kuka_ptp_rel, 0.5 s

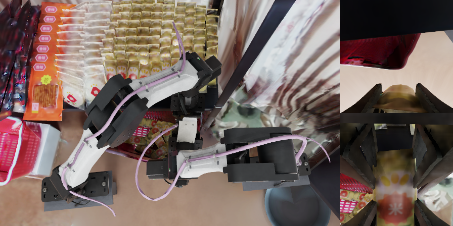R joints 86 117 55 -39 54 100, 154 -47 16, 80 -17 -58, -17 -98 5, 34. L joints -57 136 106 -72 15 -44, 185 -51 21, -33 2 -94, -18 -98 4, 34. Camera -25 25 840, 27 -3 -96, -10 -100 0

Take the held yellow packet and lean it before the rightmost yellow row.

R: PTP_REL {A1 0.26, A2 -0.34, A3 0.11, A4 -0.75, A5 -0.06, A6 0.45}
R: GRIP(31.6)
L: PTP_REL {A1 -0.38, A2 -0.26, A3 -0.09, A4 -0.09, A5 0.04, A6 -0.39}
L: GRIP(33.4)
